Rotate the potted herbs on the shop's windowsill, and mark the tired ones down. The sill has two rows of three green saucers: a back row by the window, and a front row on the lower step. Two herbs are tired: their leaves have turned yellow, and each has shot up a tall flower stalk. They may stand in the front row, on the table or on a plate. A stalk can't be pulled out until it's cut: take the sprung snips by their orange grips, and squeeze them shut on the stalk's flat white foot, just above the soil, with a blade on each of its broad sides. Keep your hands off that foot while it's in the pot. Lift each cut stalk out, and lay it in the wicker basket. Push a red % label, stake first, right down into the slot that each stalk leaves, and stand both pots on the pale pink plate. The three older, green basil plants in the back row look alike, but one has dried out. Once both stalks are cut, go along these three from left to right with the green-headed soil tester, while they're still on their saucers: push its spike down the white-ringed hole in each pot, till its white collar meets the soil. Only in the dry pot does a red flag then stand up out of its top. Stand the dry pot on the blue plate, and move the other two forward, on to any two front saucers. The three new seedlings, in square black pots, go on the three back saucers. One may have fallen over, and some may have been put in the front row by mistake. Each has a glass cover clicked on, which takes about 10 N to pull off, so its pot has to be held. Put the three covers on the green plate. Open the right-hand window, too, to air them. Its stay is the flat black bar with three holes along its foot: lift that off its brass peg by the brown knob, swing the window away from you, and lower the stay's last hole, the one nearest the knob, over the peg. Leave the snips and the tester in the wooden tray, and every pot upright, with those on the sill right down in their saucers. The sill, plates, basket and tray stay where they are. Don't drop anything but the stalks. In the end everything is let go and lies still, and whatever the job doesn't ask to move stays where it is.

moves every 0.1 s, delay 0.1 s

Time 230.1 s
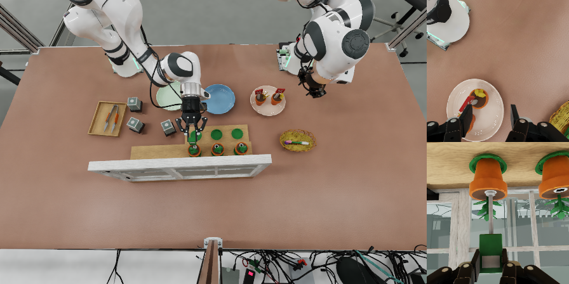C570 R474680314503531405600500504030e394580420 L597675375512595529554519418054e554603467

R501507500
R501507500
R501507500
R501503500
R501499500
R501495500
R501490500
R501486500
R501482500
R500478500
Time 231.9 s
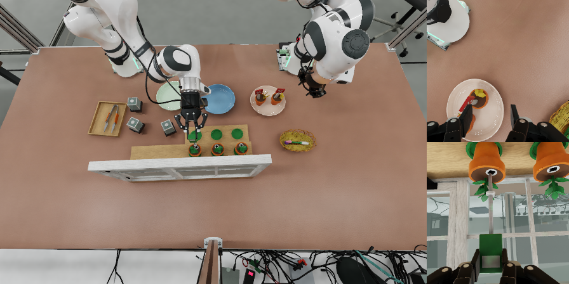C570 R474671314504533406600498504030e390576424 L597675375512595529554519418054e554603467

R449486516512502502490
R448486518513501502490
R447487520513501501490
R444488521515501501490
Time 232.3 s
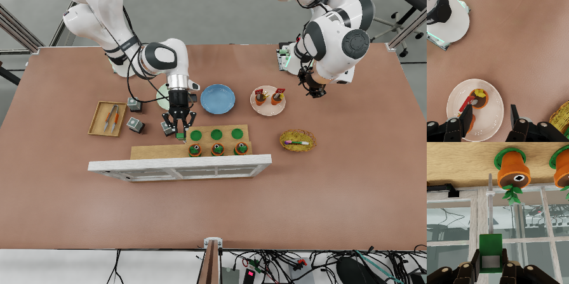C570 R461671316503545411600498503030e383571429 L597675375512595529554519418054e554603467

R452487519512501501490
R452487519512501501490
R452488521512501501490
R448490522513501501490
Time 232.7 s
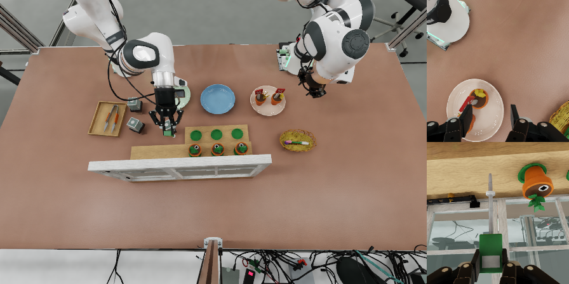C570 R449672319502556417600498501030e376568434 L597675375512595529554519418054e554603467

R455488519511500500490
R454488519511500500490
R453489519512500499490
R450490520513500499490
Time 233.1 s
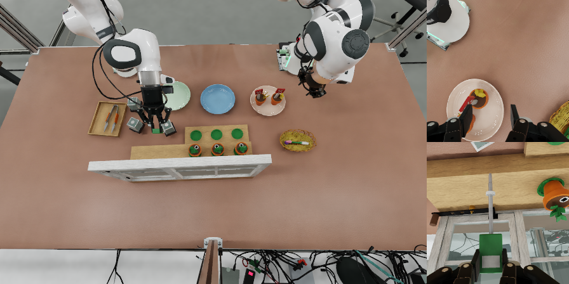C570 R436673322500566425600499500030e371566440 L597675375512595529554519418054e554603467

R458489518510500499490
R458489518510499499490
R457490519510499498490
R453492520512499498490
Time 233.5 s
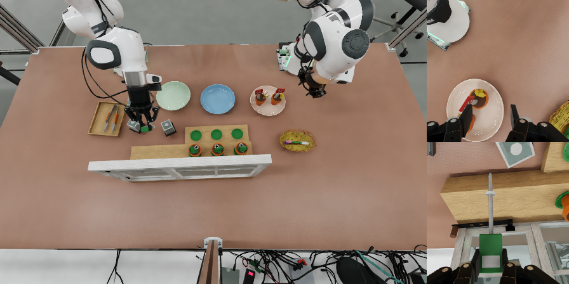C570 R424675326499575434600500498030e366564444 L597675375512595529554519418054e554603467

R460490517509499498490
R461491519509499498490
R463493520509499497490
R460496522511499497490
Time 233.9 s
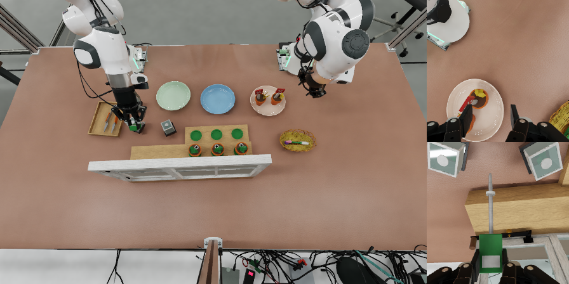C570 R410677329498583444600500497030e361564449 L597675375512595529554519418054e554603467

R467494519509499497490
R466495520510499498490
R465497521511499497490
R461500521512499497490
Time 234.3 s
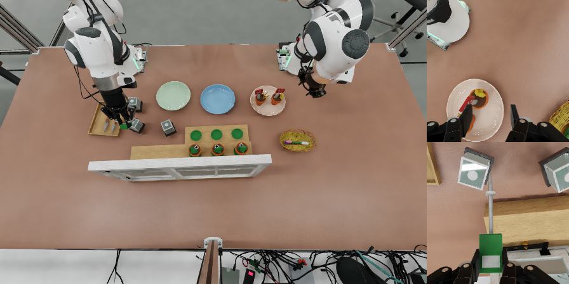C570 R399680332498588453600500496030e356564451 L597675375512595529554519418054e554603467

R469498519509498497490
R470500519510498496490
R470502520511498495490
R467504520513498495490
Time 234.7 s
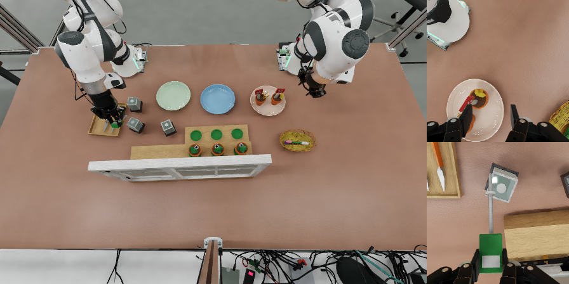C570 R386683335496593464600502494030e352564452 L597675375512595529554519418054e554603467

R474501517510498495490
R475502516510498495490
R475504516511498495490
R472507516512499494490e479504501
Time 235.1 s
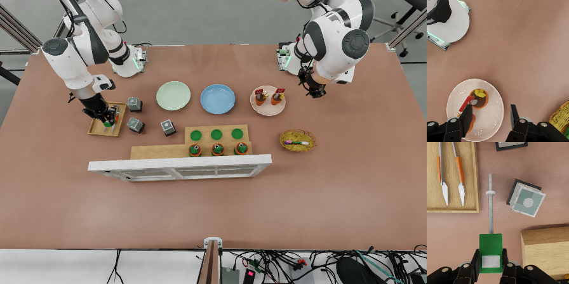C570 R375688340496597476600503494030e349564452 L597675375512595529554519418054e554603467

R478504511509499494490e479504500
R479506508510499494490
R478509508511498494490
R474512508512498495490
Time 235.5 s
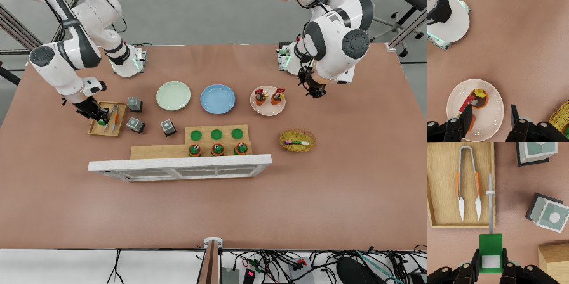C570 R364694344497599487600502492030e345565450 L597675375512595529554519418054e554603467

R479510503510498496490e492503484
R478514502510499496490
R479518502511499496490
R474521503513498497490
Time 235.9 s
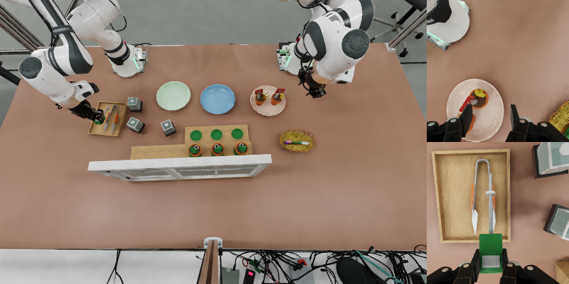C570 R355700348499600499600501491030e342566445 L597675375512595529554519418054e554603467

R478516501510497498490e468513477
R477518502511497497490e468515476
R479521503511498496490
R480527505513498494490
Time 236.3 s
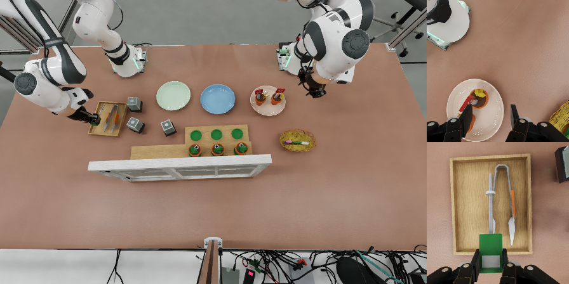C570 R345706350496599511599505491030e337569437 L597675375512595529554519418054e554603467

R488524504511498492490e439531481
R493528504511498491490e428539481
R497530502510500489490
R499531500509501488490
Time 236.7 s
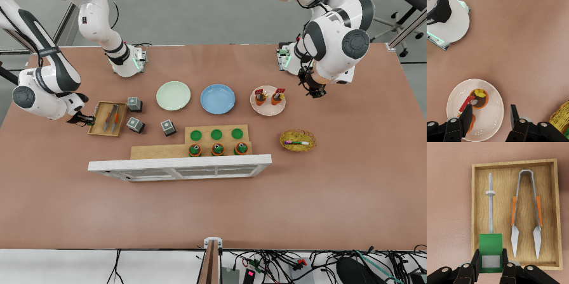C570 R335712353493597522599509492030e330573431 L597675375512595529554519418054e554603467

R501530499509501489490e432548485
R506521497506501491490e442543491
R512519495504501492490
R514518494502501492490
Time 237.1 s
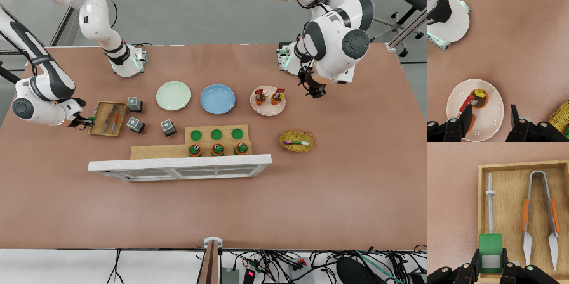C570 R331719354496595530599507492030e317581428 L597675375512595529554519418054e554603467

R512517495502500493490e461535497
R511516496502500494490e463534498
R513514496501500493490
R516513495501501492490
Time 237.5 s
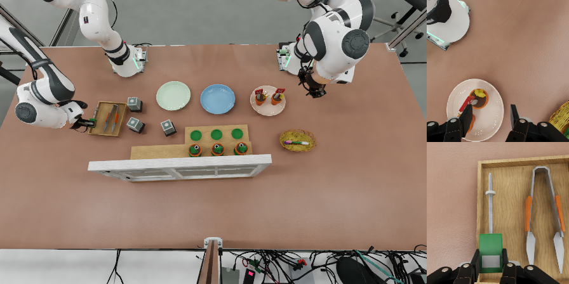C570 R330723354496595531599507492030e310587427 L597675375512595529554519418054e554603467

R515513495500501492490
R513513496500500493490e469532501
R512511496500500494490e472529501
R514508497501500493490
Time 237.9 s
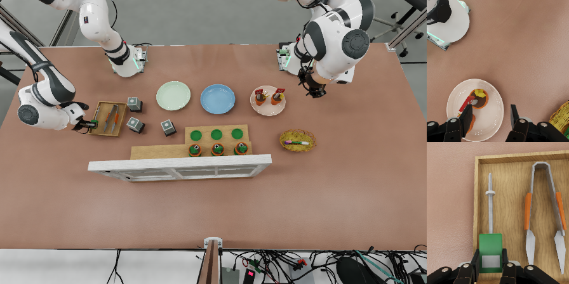C570 R330725354496595531599506492030e307590426 L597675375512595529554519418054e554603467

R515505496500501492490
R514503496500501493490
R513502497500500493490
R513501498500500494490
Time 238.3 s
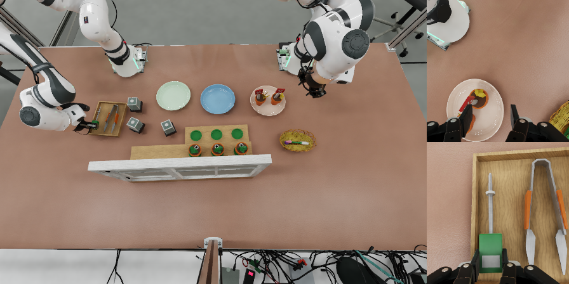C570 R331727354497595531599505492030e304593426 L597675375512595529554519418054e554603467

R512502498500500494490
R511503499500500494490
R508504500500500495490
R506503501500500497490
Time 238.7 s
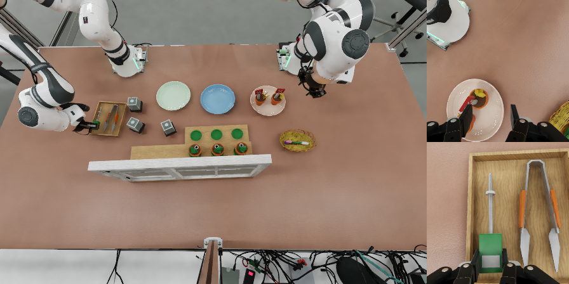C570 R332726353501595531600502491030e302595426 L597675375512595529554519418054e554603467

R504502501
hold
hold
R498498501
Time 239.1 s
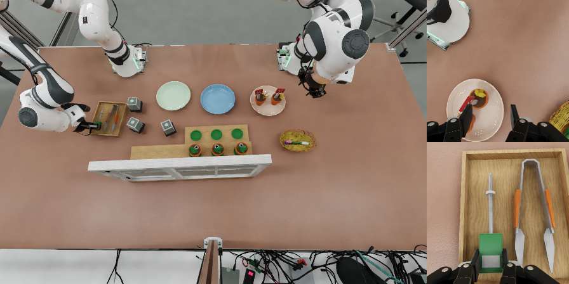C570 R334728353504595531600499491030e300597427 L597675375512595529554519418054e554603467

R498499501
R497499501
R497499501
R497499501
R497499501
R497499501
R498499501
R498499501
hold
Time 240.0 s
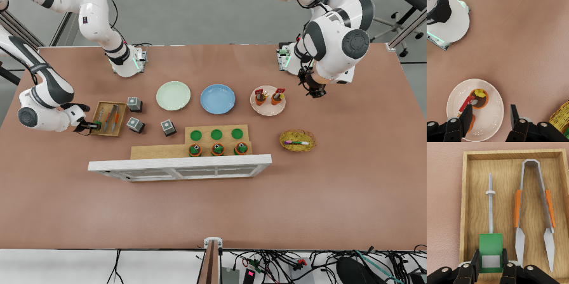C570 R334727353503595531600499491030e300597427 L597675375512595529554519418054e554603467

hold
R501501501
R501505502
R501508502
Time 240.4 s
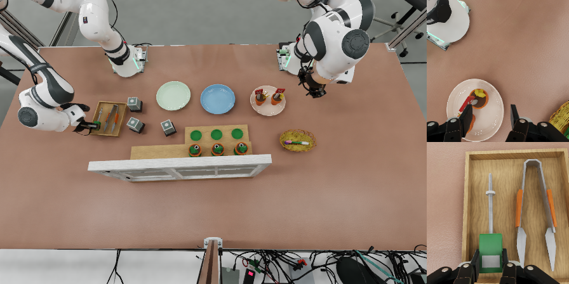C570 R333727353502595531600501492030e301596427 L597675375512595529554519418054e554603467

R501509501
R501509500e489514500
R502508498e487516502
R503507498
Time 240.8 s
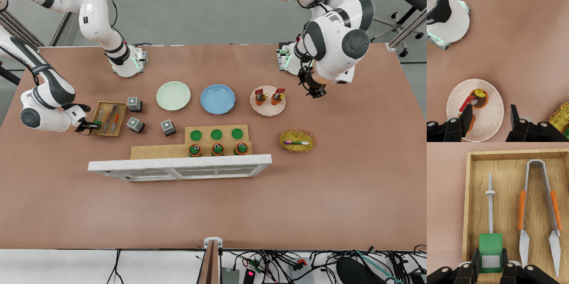C570 R332728354500595532600502493030e301597426 L597675375512595529554519418054e554603467

R507506498499502497490
R508506498499502497490
R508506498500503496490
R508505498500503496514
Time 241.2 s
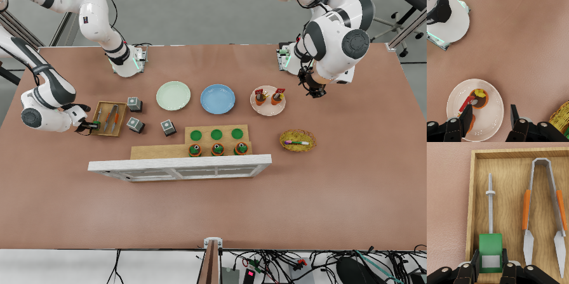C570 R332729354499595532600503494030e300597426 L597675375512595529554519418054e554603467

R507503498500502496510
R504501497499502497510
R501500497
R500499498
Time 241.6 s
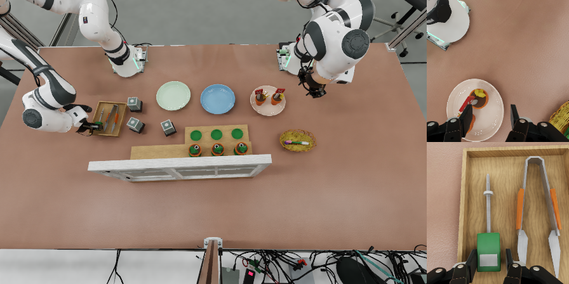C570 R334730353503595532600500492040e298600426 L597675375512595529554519418054e554603467

hold
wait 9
R499493499
R498486496
R498477494
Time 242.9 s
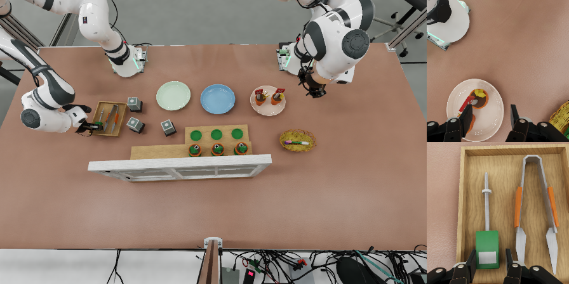C570 R334730353504595531600499491040e297601427 L597675375512595529554519418054e554603467

R497471491e501495506
R498464491500502501500e501493511
R499460492499505500500
R507459494495512500500
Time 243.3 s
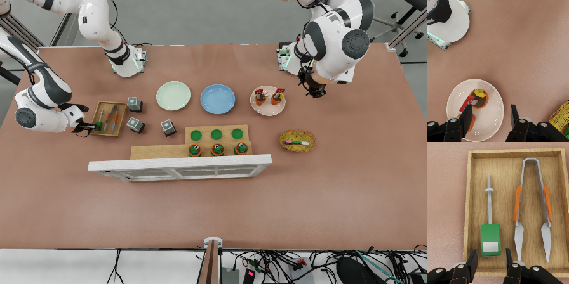C570 R334722349500595530600503493040e297600428 L597675375512595529554519418054e554603467

R514459497491518501500
R523461501489522502505
R531466505488524503505
R538472507488525503508
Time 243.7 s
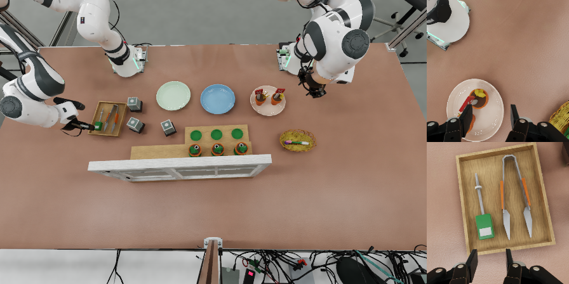C570 R337710344502598520597503476043e298596433 L597675375512595529554519418054e554603467

R541477507488525503500
R543481505488524502506e526468520
R544484504488524501500e527470517
R530491505492517500500
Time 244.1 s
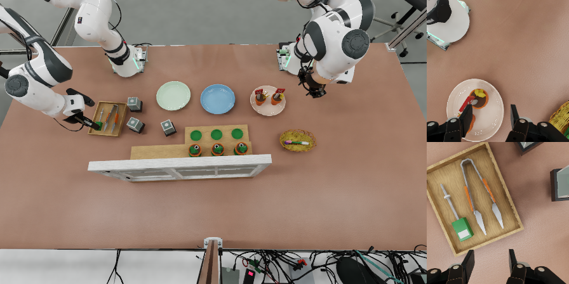C570 R350702343501600505588501452050e303589439 L597675375512595529554519418054e554603467

R530493504492517500500
R532493501491519499500
R526494501492516499500
R529494500492516499506
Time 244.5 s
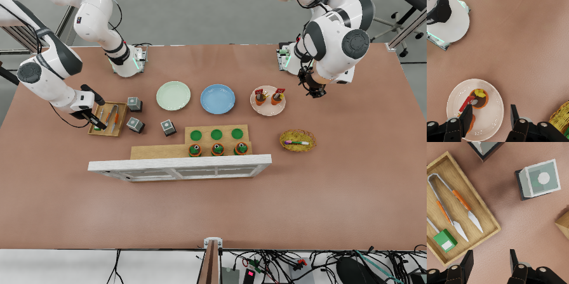C570 R361698342502600495578496437051e307584441 L597675375512595529554519418054e554603467

R531495498490518499506
R525497498492515499505
R528497498491516500500
R530497496490517499500
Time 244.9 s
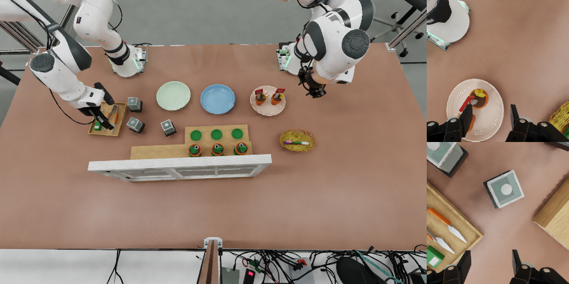C570 R372695341503599487566488426057e313580441 L597675375512595529554519418054e554603467

R526498496491515499500
R529499495491516499507
R532499493490517498507
R529499493491515498506
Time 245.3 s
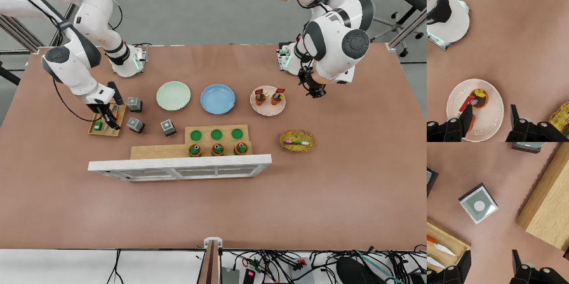C570 R382693339503597477553479418060e320575440 L597675375512595529554519418054e554603467

R533500492491515497500
R536500491491516496500
R534501491491515496500
R537501490492515495507
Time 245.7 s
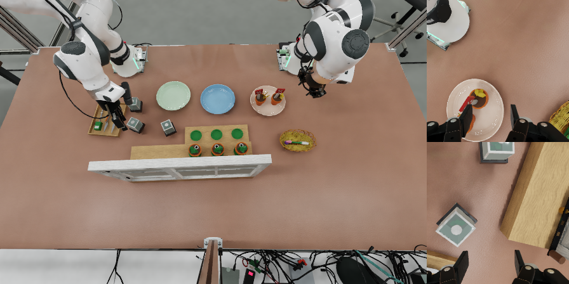C570 R394691337504595468537469412063e330571439 L597675375512595529554519418054e554603467

R539501489492515494507
R537501489492514494507
R538500486492515494500
R539498483492515493500
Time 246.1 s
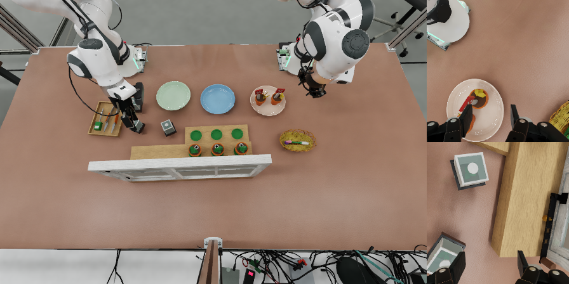C570 R407691337506592462521461410070e343567438 L597675375512595529554519418054e554603467

R539497481493515493500
R541497480493515492508
R543497480494516491508
R543498480495516490507
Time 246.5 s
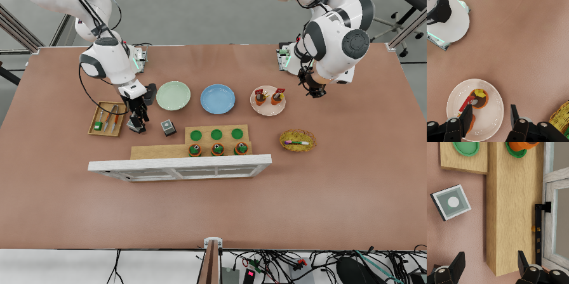C570 R419690335508589455505455411075e356566437 L597675375512595529554519418054e554603467

R544499480496516490500
R546499479496516489500
R545499479496515489500
R545499478496515488507
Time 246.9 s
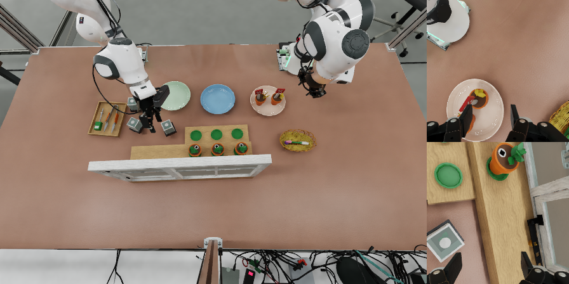C570 R433689333511587452486453413078e370566437 L597675375512595529554519418054e554603467

R546499478497516488507
R543499478498515488507
R544499477498515488500
R543499475499516487500
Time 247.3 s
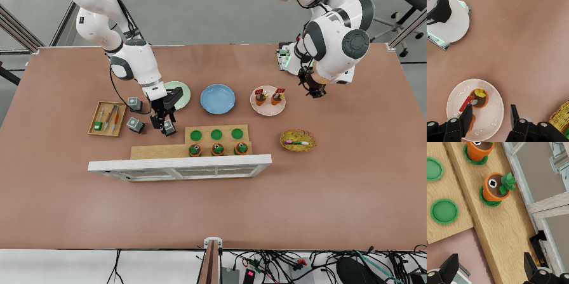C570 R448689331515585450469456416085e382569438 L597675375512595529554519418054e554603467

R539499474499515487500e534516490
R540500474500515487500
R541501474501516486500
R537501475501515486500
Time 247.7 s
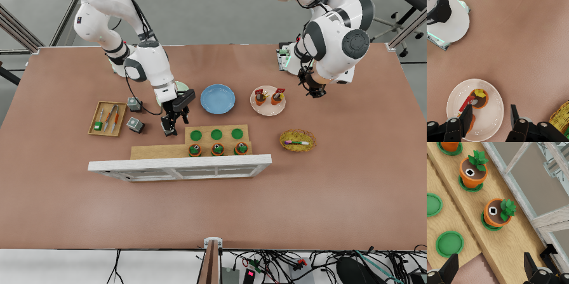C570 R461688329518584449452463421085e391572436 L597675375512595529554519418054e554603467

R540502475502516486500
R542504475503516486500
R538504476503515487500
R539506475504516488500
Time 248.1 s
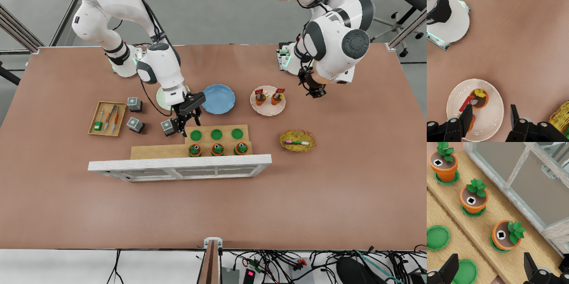C570 R474688327523583450437473427085e397576434 L597675375512595529554519418054e554603467

R537507476505516488500
R534507477505515489500
R531508478505513490500
R525509479504512491500
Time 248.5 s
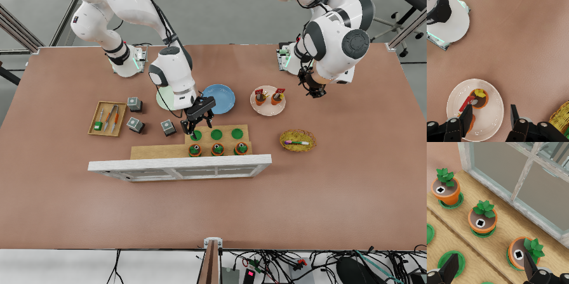C570 R485689325526583451425485435085e403580431 L597675375512595529554519418054e554603467

R520509480504511492500
R516509481503510494500
R513508482503508495500
R511507483502507495500
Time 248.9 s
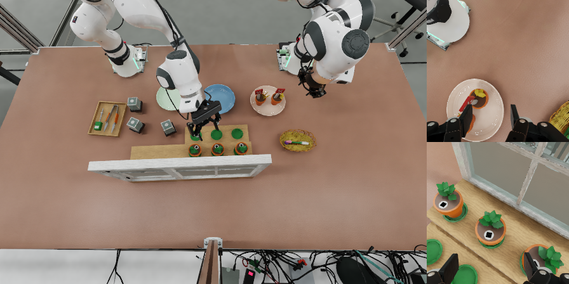C570 R492691323527584452419493441085e407583429 L597675375512595529554519418054e554603467

R509506484502506495500
R506505485502505496500
R506506485502505497500
R506506485502506497500
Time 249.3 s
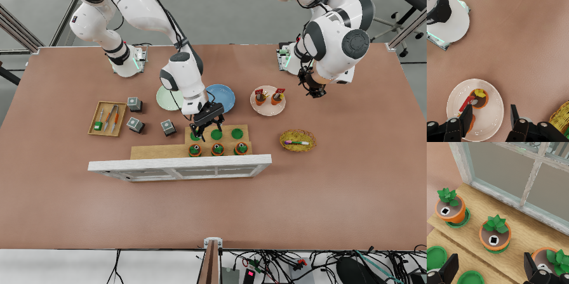C570 R494691322528584453417497444085e408585428 L597675375512595529554519418054e554603467

R506506486501505497500
R504506486501504497500
R502506487500503498500
R500505487500503498500
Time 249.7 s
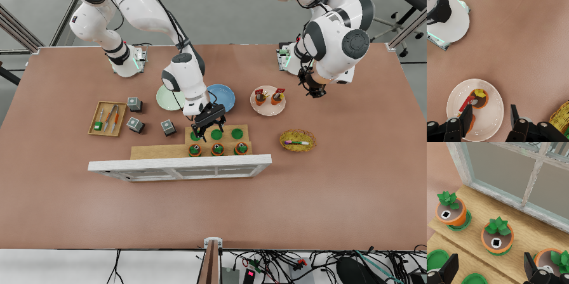C570 R496692322528584453416498446085e409586428 L597675375512595529554519418054e554603467

R500504487500503498500
R500503487
R500503488
R500503491
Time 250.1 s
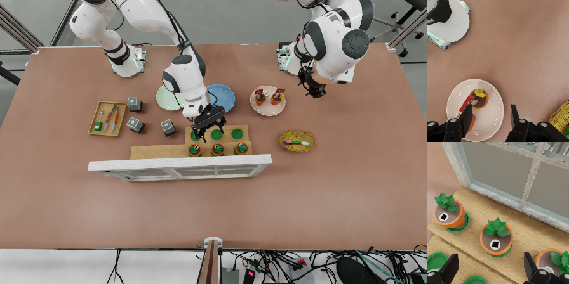C570 R496692320528584453414500449085e410587427 L597675375512595529554519418054e554603467

R500502495
hold
R501498500
R500497501
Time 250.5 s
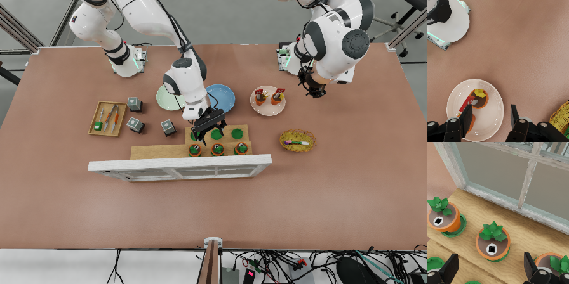C570 R496694318528584453414500450085e411588426 L597675375512595529554519418054e554603467

R500498502
R499499502
R499499502
R499499502
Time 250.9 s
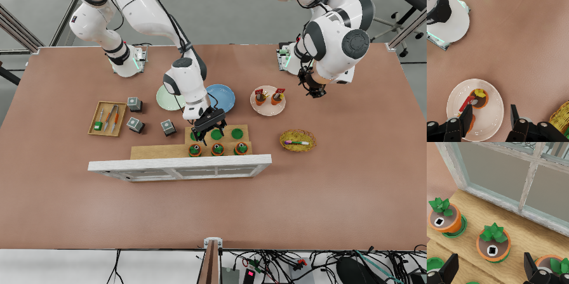C570 R496693318528583452414500449085e411588426 L597675375512595529554519418054e554603467

R499499502
R499499502
R499499502
R499499502
R499499502
R499499502
R499499502
R499499502
R498499502
R498499502
R498500502
R498501502
R498501502
R498501502
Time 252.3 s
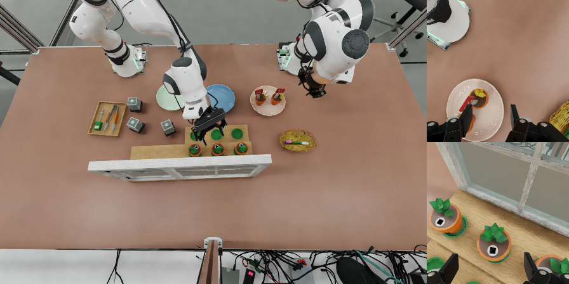C570 R496693318528583453414500449085e411588426 L597675375512595529554519418054e554603467

hold
hold
R504510495
R507518490
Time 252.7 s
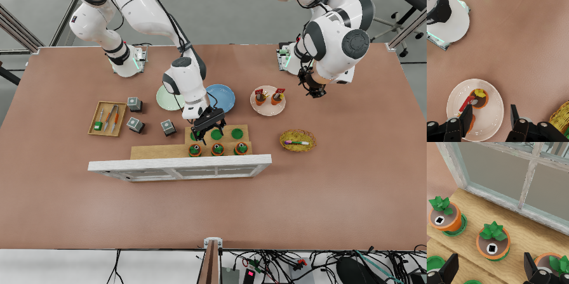C570 R496693319528584453414500449085e411588426 L597676375512595529554519418054e554603467

R508524485
R509527481
R511526477
R513523477
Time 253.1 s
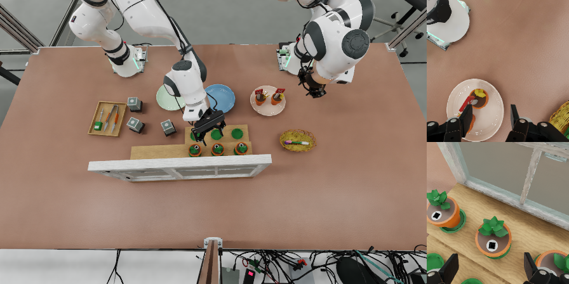C570 R496698319528584454414501448085e412590425 L597676375512595529554519418054e554603467

R513517479
R513514481
R512512482
R512512482
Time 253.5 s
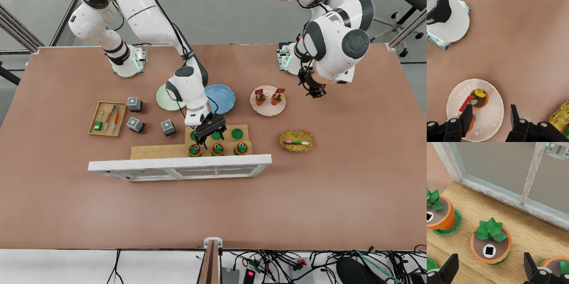C570 R497702317528584454414500449085e414593423 L597676375512595529554519418054e554603467

R512513482
R512515482
R511514483
R510511484
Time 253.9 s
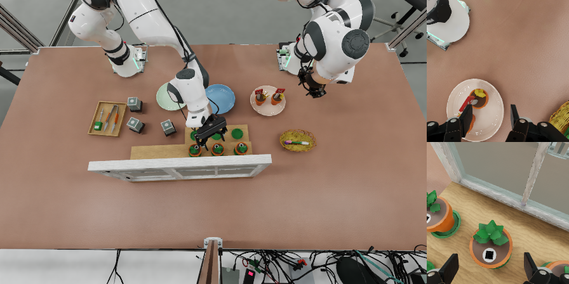C570 R498703315528584454414500449085e414594422 L597676375512595529554519418054e554603467

R509509485
R509507486
R509506487
R509507487
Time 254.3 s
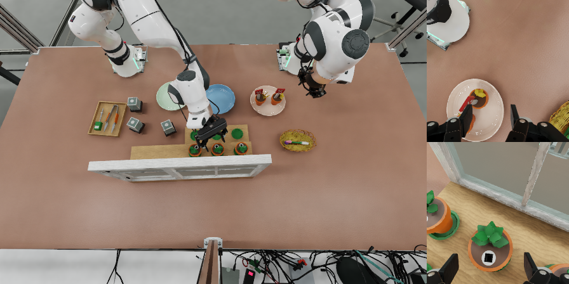C570 R498704315528584454414500449085e415596421 L597676375512595529554519418054e554603467

R508506488
R507504491
R505501494
R503498498
